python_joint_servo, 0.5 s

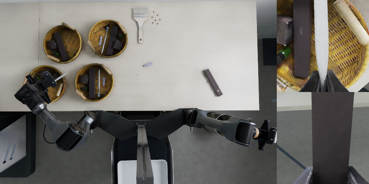R joints -105 104 -31 1 -56 -1, -121 -723 150, -27 -94 -21, -96 28 0, 27. L joints 47 77 -61 3 66 102, 185 503 208, 16 19 -97, -82 -52 -24, 6. Camera 110 2 1146, 4 1 -100, -3 -100 -1
right.servo_j([-1.836, 1.808, -0.543, 0.012, -0.971, -0.022])
right.gripper.move(0.027)
left.servo_j([0.820, 1.340, -1.057, 0.046, 1.147, 1.787])
left.gripper.move(0.006)

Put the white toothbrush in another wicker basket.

right.servo_j([-1.865, 1.856, -0.531, -0.001, -1.108, 0.005])
right.gripper.move(0.024)
left.gripper.move(0.000)
